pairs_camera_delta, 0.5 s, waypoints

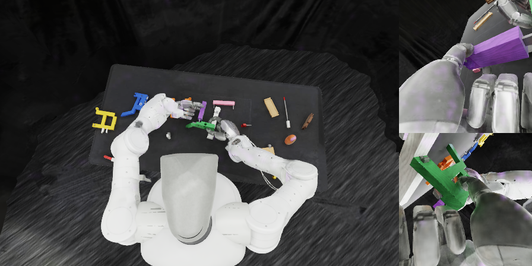R 46 -34 1274, -83 -8 55, -27 92 -28, 18, tips -42 -82 196, -41 -107 197, -24 -78 98, -3 -82 92, 18 -87 80. L 14 -129 1289, 100 10 -1, -2 32 95, 30, tips -45 74 197, -45 114 198, -25 75 101, -5 78 96, 15 80 86. Camera 1288, -1 -30 -96

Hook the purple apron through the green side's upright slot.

R: position x=-1 y=+0 z=+0 rotation rx=+0.0 ry=-0.1 rz=-0.2 grip=-18 thumb thumb_x=+0 thumb_y=+0 thumb_z=+0 ring ring_x=+0 ring_y=+0 ring_z=+0 | L: position x=-2 y=+5 z=-1 rotation rx=+0.0 ry=+0.0 rz=+0.0 grip=-30 thumb thumb_x=+0 thumb_y=+0 thumb_z=+0 index index_x=+0 index_y=+0 index_z=+0 little little_x=+0 little_y=+0 little_z=+0
